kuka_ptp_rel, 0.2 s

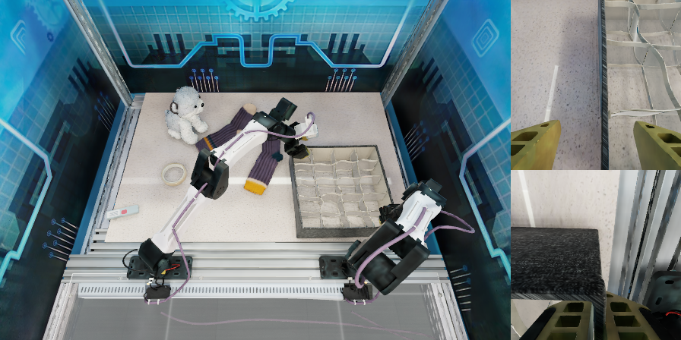R joints -48 65 39 -65 -1 41, 108 -414 78, 1 2 -100, -100 -3 -1, 4. L joints -42 156 149 -45 34 37, 420 -188 96, 1 -75 -66, -100 -1 0, 61. Camera -174 3 956, 50 0 -87, 0 -100 0

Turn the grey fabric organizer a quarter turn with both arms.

R: PTP_REL {A1 0.00, A2 -0.01, A3 0.04, A4 -0.05, A5 0.00, A6 0.00}
R: GRIP(0.0)
L: PTP_REL {A1 0.15, A2 0.15, A3 0.83, A4 -0.32, A5 0.66, A6 0.27}
L: GRIP(59.9)
